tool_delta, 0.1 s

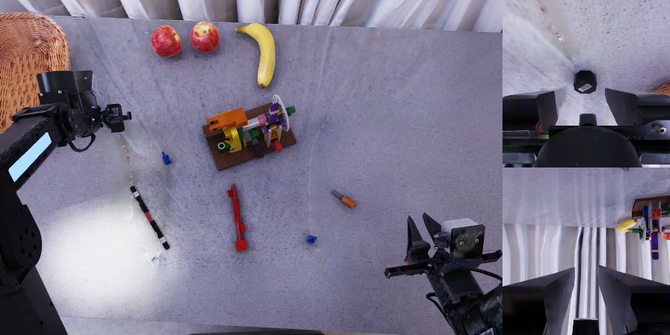R 278 577 109, -12 41 91, -99 0 -13, 24. L -342 724 377, -3 87 49, -100 2 -9, 54. Camera 766, 0 94 34, 100 0 0

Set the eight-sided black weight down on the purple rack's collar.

R499499500500500501499 L500500500500500500501
